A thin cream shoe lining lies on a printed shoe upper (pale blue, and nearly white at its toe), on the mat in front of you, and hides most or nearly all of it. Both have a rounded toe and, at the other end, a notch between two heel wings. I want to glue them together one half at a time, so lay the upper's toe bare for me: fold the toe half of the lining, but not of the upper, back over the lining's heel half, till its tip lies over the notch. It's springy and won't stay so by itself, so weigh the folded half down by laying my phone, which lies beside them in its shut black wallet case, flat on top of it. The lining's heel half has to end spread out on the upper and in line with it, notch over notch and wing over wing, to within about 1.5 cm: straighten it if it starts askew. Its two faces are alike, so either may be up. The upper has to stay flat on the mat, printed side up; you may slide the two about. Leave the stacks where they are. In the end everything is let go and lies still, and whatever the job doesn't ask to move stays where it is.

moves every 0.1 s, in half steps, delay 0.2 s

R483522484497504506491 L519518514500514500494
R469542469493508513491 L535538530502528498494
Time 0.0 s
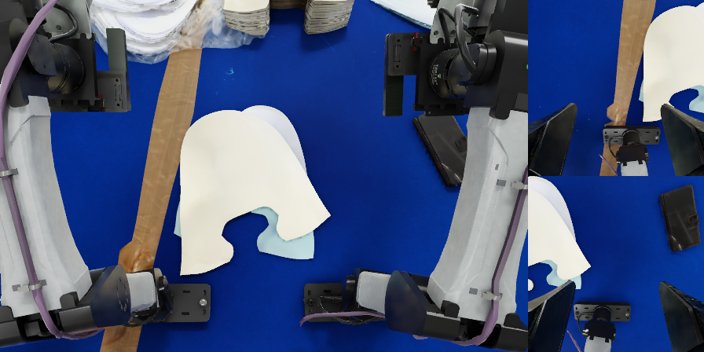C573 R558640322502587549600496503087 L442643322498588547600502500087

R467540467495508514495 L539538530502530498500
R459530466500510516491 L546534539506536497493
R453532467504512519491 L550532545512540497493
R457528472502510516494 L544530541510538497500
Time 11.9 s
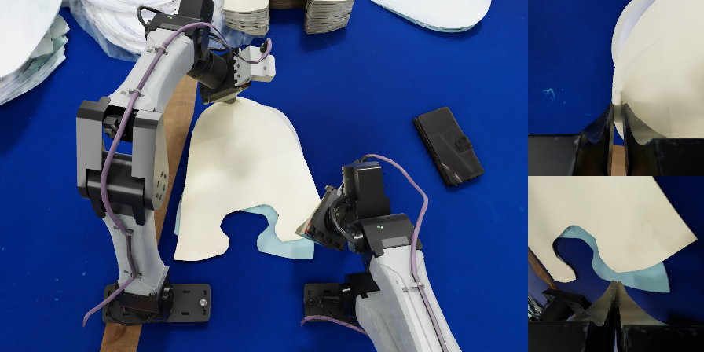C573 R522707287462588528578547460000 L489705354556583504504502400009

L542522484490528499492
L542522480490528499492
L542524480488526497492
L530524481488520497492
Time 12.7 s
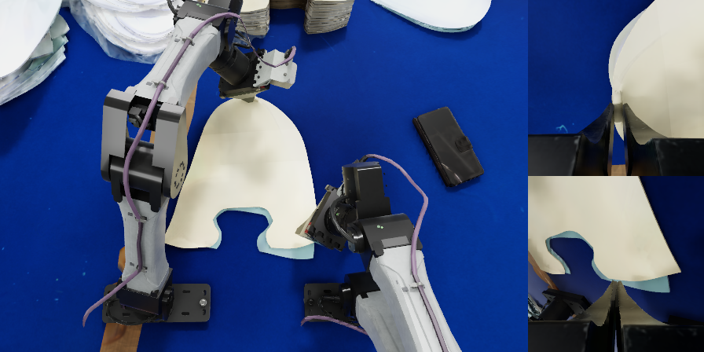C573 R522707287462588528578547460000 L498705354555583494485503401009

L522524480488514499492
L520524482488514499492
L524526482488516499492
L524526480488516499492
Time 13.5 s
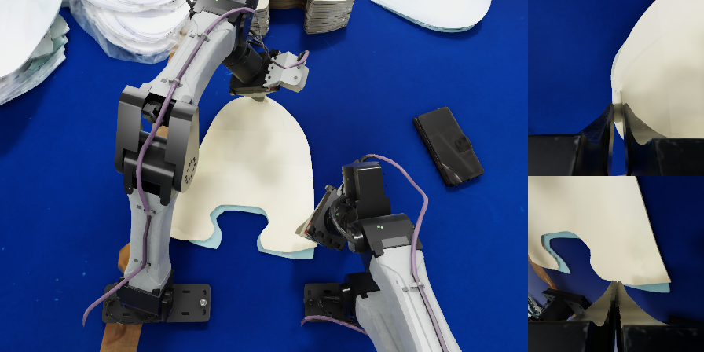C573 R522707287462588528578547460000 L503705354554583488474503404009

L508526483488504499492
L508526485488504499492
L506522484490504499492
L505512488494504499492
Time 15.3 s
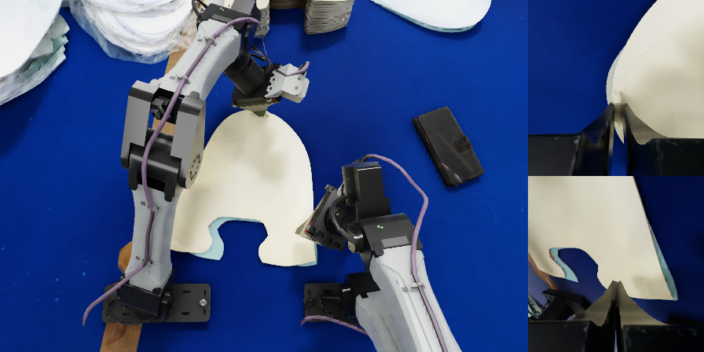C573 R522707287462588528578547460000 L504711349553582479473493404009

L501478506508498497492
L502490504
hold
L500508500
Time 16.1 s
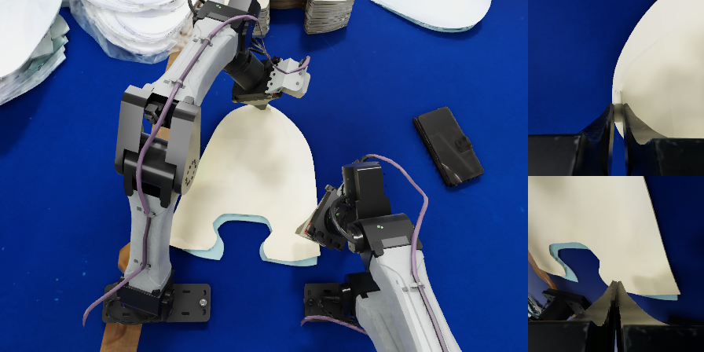C573 R522707287462588528578547460000 L505707351555582485474499403009

L498506500
L500506500
L500506500
L498506500
L497506494498498502492
L495504487
L492504483498494500492
L491496485500494500492
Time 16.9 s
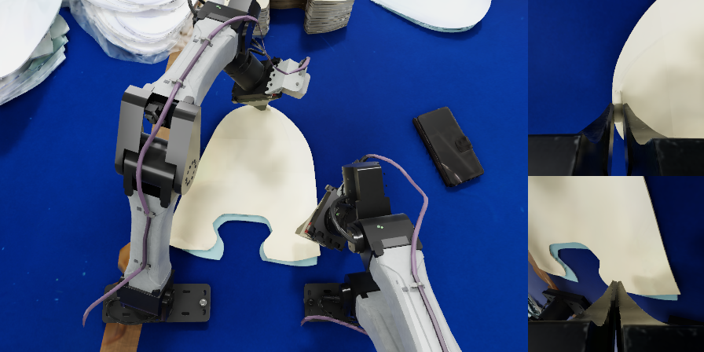C573 R522707287462588528578547460000 L504708350555582484474498403009

L493484489504492498492
L498472500508494497492
L499468506510496497492
L499472510508496499492
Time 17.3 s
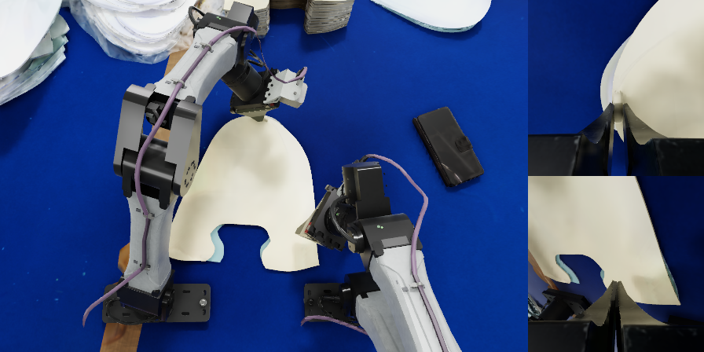C573 R522707287462588528578547460000 L503712346554582481476494403009

L499476506506496499492
L499478506506498499492
L497478506506498499492
L498480504
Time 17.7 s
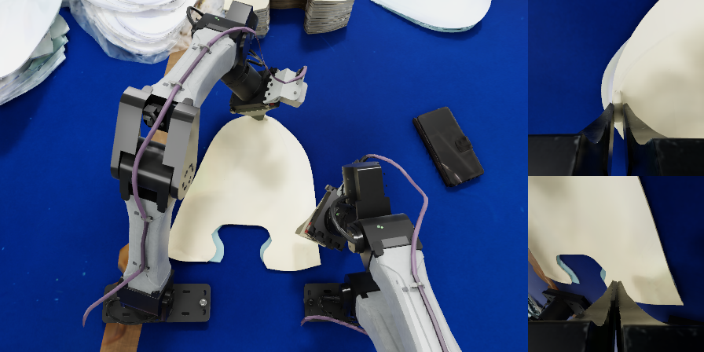C573 R522707287462588528578547460000 L503711346555582483477496403009

L498486504
L498494502
hold
hold
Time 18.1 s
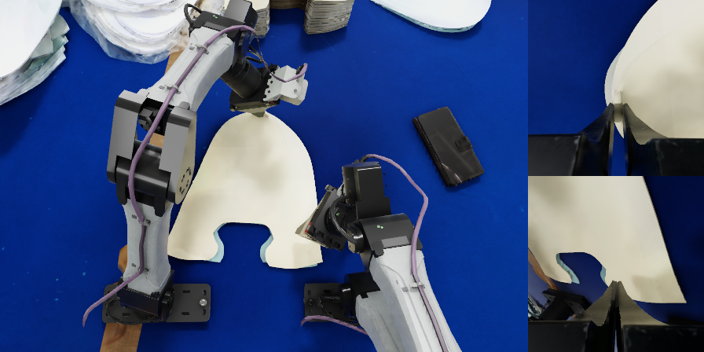C573 R522707287462588528578547460000 L503708347555582486477498403009

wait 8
R507510495500498500500
R511518487
R514530481500494500500
R512536477498492502500
R506538482500488502500
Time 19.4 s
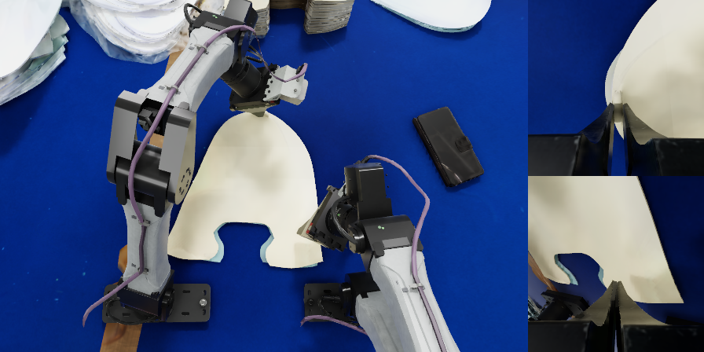C573 R523708286463588528579547459000 L503707347555582486477499403009

R499538490502488504500
R494524499505488507500 L499476486505498507492
R491512505505492507500 L497450472513498511492
R491502509507494507500 L495430465517496516492
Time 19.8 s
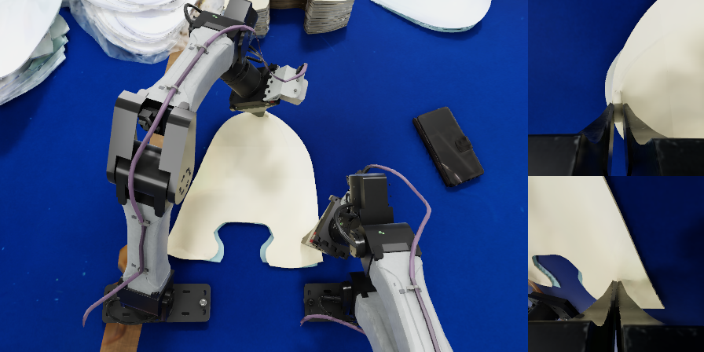C573 R525714283464590525580544460000 L503708347555582486477498403009

R491502507505496507500 L500416456522494516492
R491502505505496507500 L499422446522492516492
R492502503503496506500 L494442441518490518492
R494502501504496504500 L492456439520486516492
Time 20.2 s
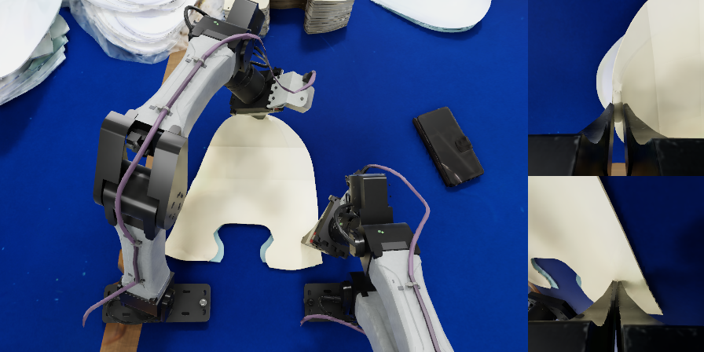C573 R525715283463589526580545462000 L503698340550586493478504402009

L492466437523482514492
L492474437521480512492
L496478439525478511492
L496486441525476507492
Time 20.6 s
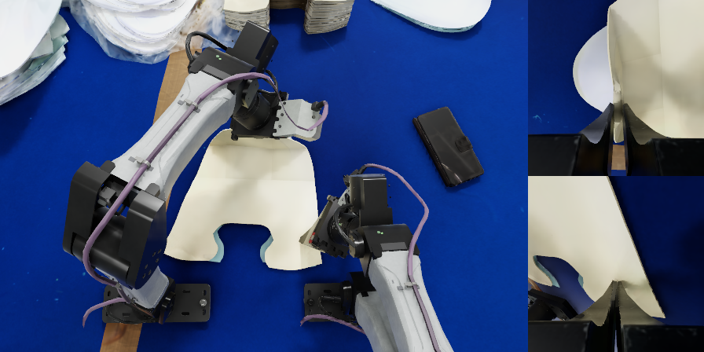C573 R524715284460588527580548464000 L502692327544590501482510402009

L496494441523476506492
L495500445526474503492
L497508447528472499492
L495512449526472499492
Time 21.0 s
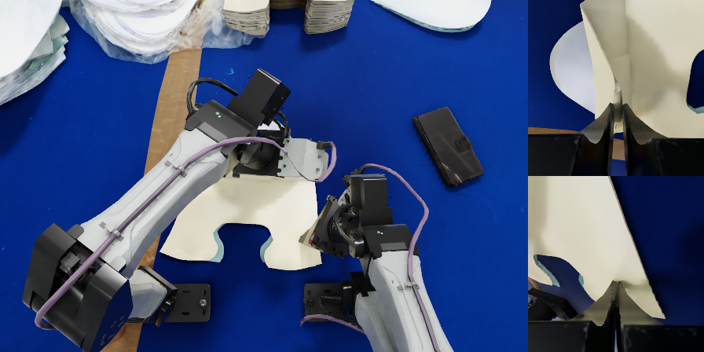C573 R524715284460587527580548464000 L502690313540591512488518402009

L498518456527472495492
L502522462529472491492
L500528464529472489492
L503532468530472485492
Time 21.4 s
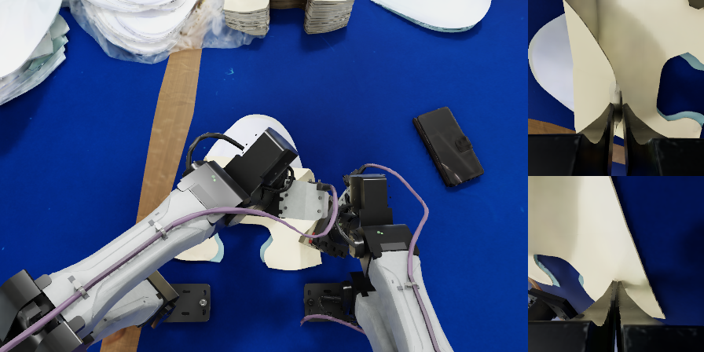C573 R524715284460587527580548464000 L501695299538590523495527404009

L504534476532472481492
L506534482530472479492
L509530493528474479492
L512524503528476477492
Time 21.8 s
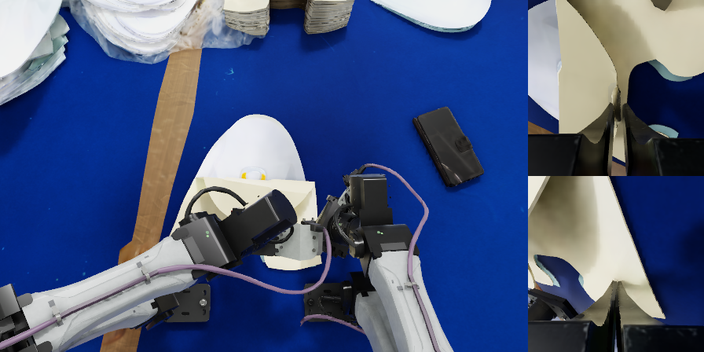C573 R524715284460587527580548464000 L500704287540586532500535406009

L514526505529478475492
L514526503529480475492
R502472500 L515506512522482478492
R502442500 L518488522518484480492
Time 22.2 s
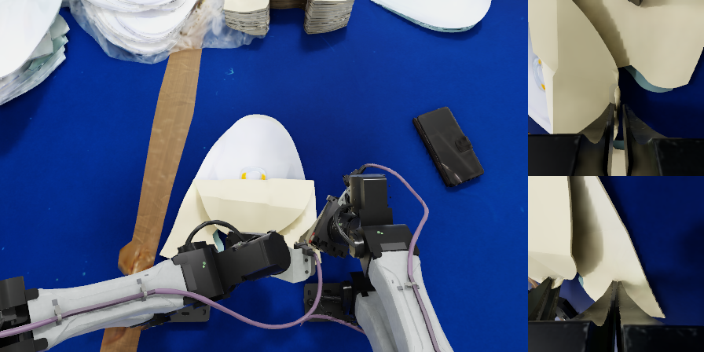C573 R524715284460587527580548464000 L499712283542581540505542409009

R502442502 L516480524514486483492
R518432516504496496514 L512482521511490489492
R534434522505490494509 L508484519511492491492
R542430526507486493507 L508484517511492493492
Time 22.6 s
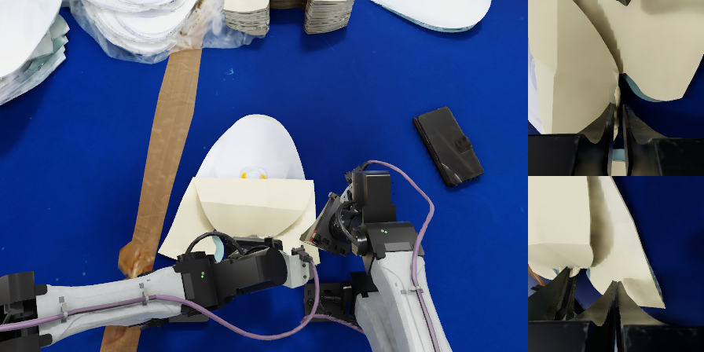C573 R524711284460587527580548464000 L500715282545576546511546412009

R545438531509478493507 L509486515509494493492
R549444531511474495508 L505490509505496494492
R553450533510474497505 L506494505
R552452539512472497509 L502496502
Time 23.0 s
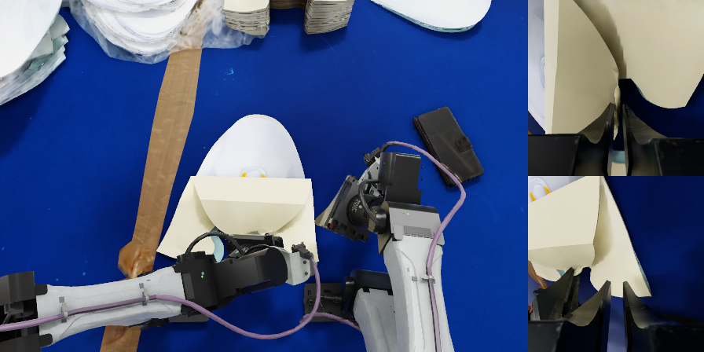C573 R533702291465588532583545467014 L500714284546573550515549414009

R552454543514470497509
R552456543514470497506
R554458548517472496510
R555460550517472496509
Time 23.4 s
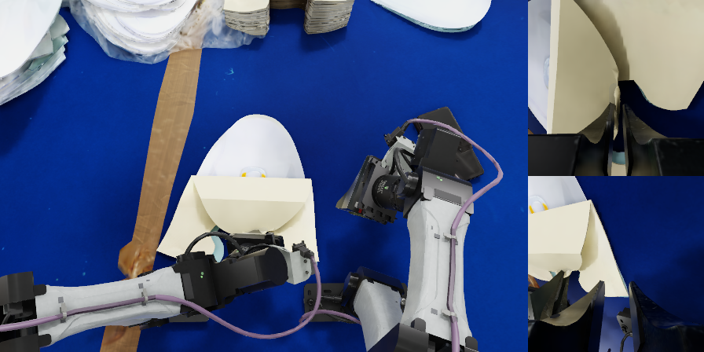C573 R544698298466589531587542475025 L501713284546572551517550415009

R553462550516474498505
R555464550516474498509
R555466550516474498509
R553468552514476499505
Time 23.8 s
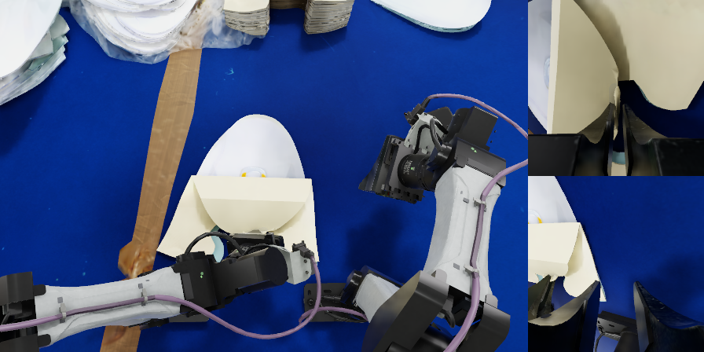C573 R554695305468589533591539485034 L501713284547572551517550415009

R555470552514476499509
R555472554514478499509
R553474552514478499506
R553476552514478499509
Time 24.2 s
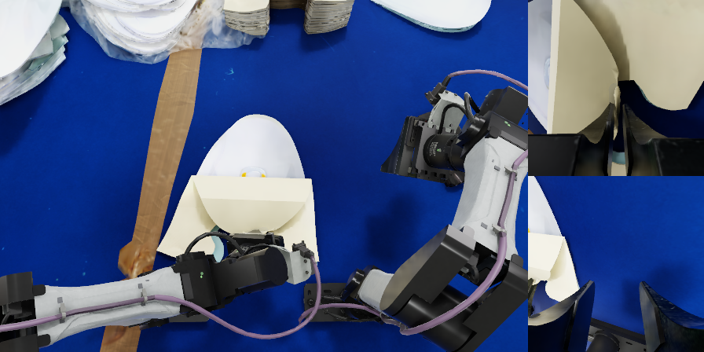C573 R567692314468588536594535497049 L501713284547572551517550415009

R555478554514478499509
R553480554514478499505
R553484554514478499509
R553488554514478501509
